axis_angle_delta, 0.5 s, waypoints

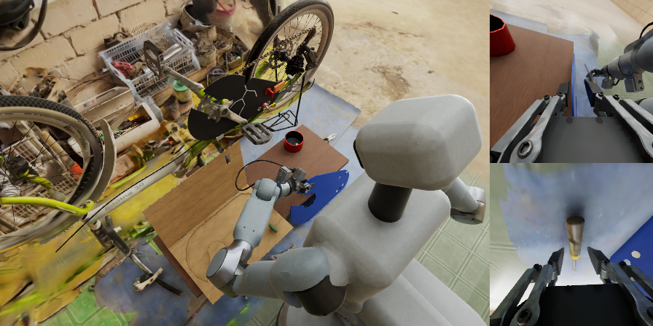R 127 -440 16, 10 -40 -91, 97 24 0, 47. L 296 -250 224, -16 -82 -55, -96 0 28, 29. Camera -18 423 1436, 41 -36 -84, -67 -74 0

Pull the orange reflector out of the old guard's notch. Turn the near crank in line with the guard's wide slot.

right position: 1.0 0.0 14.3; rotation: 0.79 0.29 0.54 10.4; gripper: 4.8
left position: 2.0 2.3 12.2; rotation: -0.01 -0.98 -0.19 17.0; gripper: 3.0
